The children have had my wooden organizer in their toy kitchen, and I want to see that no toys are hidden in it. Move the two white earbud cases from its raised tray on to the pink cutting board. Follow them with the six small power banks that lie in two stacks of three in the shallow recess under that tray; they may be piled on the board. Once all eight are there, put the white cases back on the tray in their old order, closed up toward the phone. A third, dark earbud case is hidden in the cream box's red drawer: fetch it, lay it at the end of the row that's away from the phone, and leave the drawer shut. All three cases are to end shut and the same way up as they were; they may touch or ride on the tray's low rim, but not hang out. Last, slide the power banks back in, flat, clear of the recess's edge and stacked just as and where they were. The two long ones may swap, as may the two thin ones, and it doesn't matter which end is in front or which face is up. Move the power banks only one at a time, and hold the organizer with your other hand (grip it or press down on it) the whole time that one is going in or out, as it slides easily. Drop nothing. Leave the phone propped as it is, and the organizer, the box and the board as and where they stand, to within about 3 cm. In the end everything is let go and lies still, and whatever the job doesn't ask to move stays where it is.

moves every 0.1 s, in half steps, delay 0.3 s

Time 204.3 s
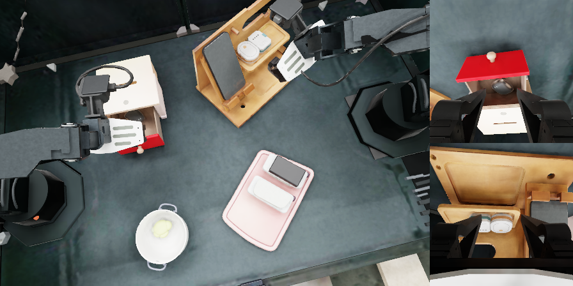C572 R532641344458584536433499425054 L442644299496591541400500491043

L495502480511492505500
L496502484509494506500
L495502486507494506500
L497502487509494504500
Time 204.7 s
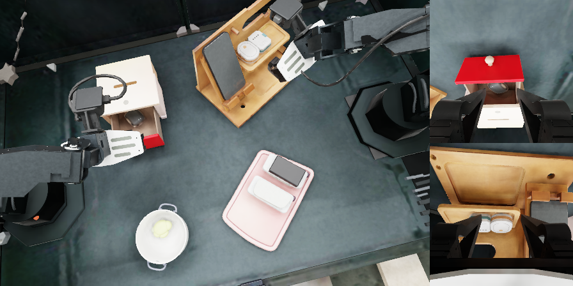C572 R532641344458584536433499425054 L442643295493588547401501483043

L498500485509494504500
L499500489507496504500
L501500494
hold
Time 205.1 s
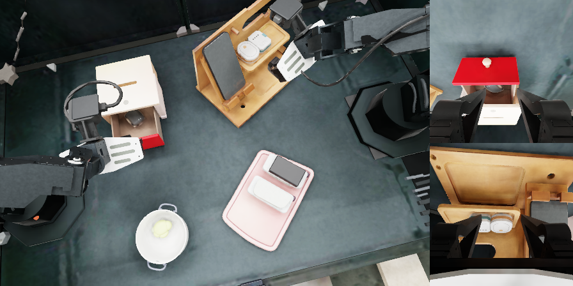C572 R532641344458584536433499425054 L441643293489586550402500478043

hold
hold
hold
hold
